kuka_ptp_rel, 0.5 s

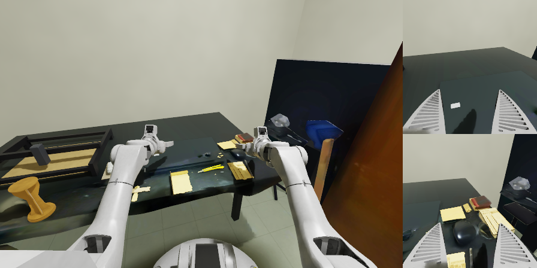R joints -68 -1 0 -102 1 -54 0, 512 -233 122, 90 0 -44, 0 -100 0, 119. L joints 67 1 0 -101 -1 53 1, 518 241 131, 90 1 -43, 1 -100 -1, 119. Base. Camera -242 24 578, 89 0 -46, 0 -100 0

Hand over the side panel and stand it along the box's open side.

R: PTP_REL {A1 0.01, A2 -0.65, A3 -0.76, A4 -5.81, A5 2.19, A6 -9.11, A7 4.03}
R: GRIP(103.6)
L: PTP_REL {A1 -0.82, A2 12.23, A3 2.03, A4 -4.03, A5 -1.67, A6 9.80, A7 -12.62}
L: GRIP(107.9)
